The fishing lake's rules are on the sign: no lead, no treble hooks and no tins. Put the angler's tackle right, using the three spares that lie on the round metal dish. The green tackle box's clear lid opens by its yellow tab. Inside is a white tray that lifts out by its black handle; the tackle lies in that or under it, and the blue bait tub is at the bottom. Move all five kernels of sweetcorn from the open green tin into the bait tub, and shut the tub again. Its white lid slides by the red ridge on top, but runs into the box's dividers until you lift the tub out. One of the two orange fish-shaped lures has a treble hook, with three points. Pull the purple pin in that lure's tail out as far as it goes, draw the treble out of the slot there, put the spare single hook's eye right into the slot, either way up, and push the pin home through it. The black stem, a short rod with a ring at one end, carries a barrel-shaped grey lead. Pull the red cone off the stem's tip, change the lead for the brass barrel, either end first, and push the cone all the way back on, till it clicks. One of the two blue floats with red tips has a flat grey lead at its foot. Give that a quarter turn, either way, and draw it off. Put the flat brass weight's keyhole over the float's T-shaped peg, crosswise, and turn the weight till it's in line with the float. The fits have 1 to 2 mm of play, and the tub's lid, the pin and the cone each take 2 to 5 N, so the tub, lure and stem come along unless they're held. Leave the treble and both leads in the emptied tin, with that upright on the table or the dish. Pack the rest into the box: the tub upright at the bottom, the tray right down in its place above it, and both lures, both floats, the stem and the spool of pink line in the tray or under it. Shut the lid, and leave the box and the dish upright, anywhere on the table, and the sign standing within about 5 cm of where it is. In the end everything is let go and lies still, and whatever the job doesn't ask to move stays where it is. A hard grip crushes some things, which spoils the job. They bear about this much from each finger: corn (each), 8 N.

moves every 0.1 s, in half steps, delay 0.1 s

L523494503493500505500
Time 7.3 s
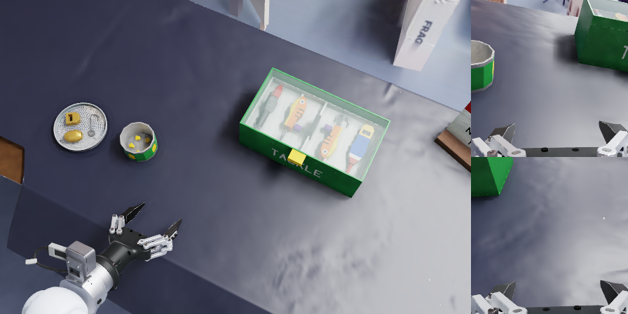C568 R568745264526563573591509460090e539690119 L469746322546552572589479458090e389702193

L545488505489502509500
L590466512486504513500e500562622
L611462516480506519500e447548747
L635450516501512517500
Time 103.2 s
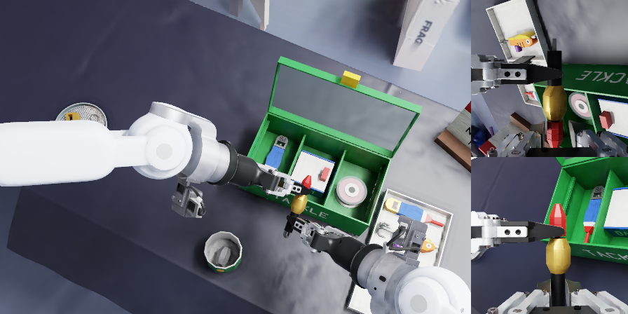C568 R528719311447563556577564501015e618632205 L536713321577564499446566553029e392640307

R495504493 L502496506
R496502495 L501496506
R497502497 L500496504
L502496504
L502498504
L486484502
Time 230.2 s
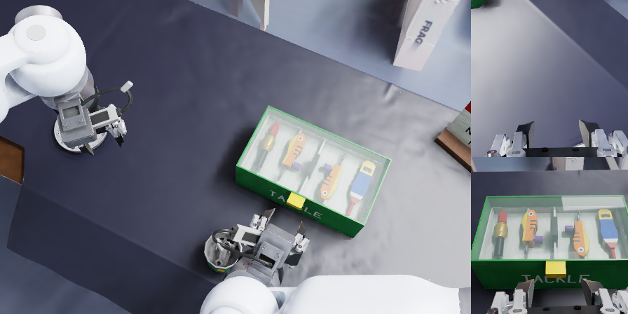C568 R527713310530572562590500456051e587622258 L447708339501600501404501471049e372620288

hold
hold
hold
hold
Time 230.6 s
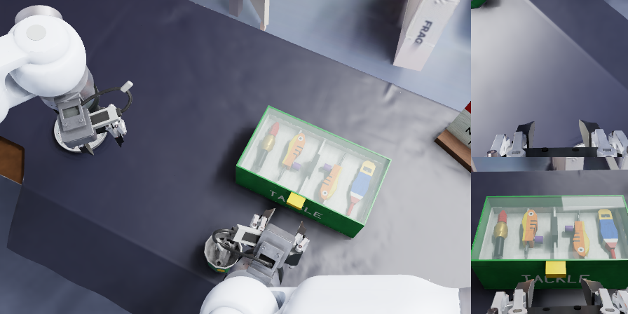C568 R527713310530572562590500456051e587622258 L447708339501600501404501471049e372620288

done
